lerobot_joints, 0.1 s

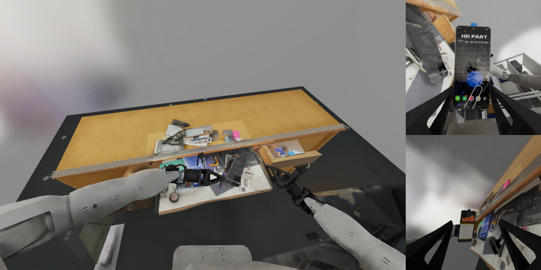R joints 20 -52 18 102 -101 -2 47, 446 -246 138, 67 70 26, 49 -15 -86, 89. L joints 41 52 -82 -103 99 21 34, 407 -13 126, -4 -99 -11, -45 -8 89, 71. Torso joints -343. Base. Camera 160 59 727, 63 0 -77, 0 -100 0
{"right_j1.pos": 20.0, "right_j2.pos": -52.3, "right_j3.pos": 18.0, "right_j4.pos": 101.8, "right_j5.pos": -100.6, "right_j6.pos": -1.9, "right_j7.pos": 46.8, "right_grip.pos": 98, "left_j1.pos": 40.6, "left_j2.pos": 52.3, "left_j3.pos": -81.8, "left_j4.pos": -102.7, "left_j5.pos": 99.4, "left_j6.pos": 21.1, "left_j7.pos": 33.7, "left_grip.pos": 79, "t1.pos": -343.1, "forward.pos": 0.0, "left.pos": 0.0, "turn_left.pos": 0.0}

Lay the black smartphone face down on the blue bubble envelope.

{"right_j1.pos": 21.0, "right_j2.pos": -48.7, "right_j3.pos": 19.1, "right_j4.pos": 105.0, "right_j5.pos": -102.8, "right_j6.pos": -0.3, "right_j7.pos": 42.8, "right_grip.pos": 100, "left_j1.pos": 38.5, "left_j2.pos": 52.3, "left_j3.pos": -80.8, "left_j4.pos": -102.0, "left_j5.pos": 102.9, "left_j6.pos": 18.8, "left_j7.pos": 34.8, "left_grip.pos": 34, "t1.pos": -343.1, "forward.pos": 0.0, "left.pos": 0.0, "turn_left.pos": 0.0}
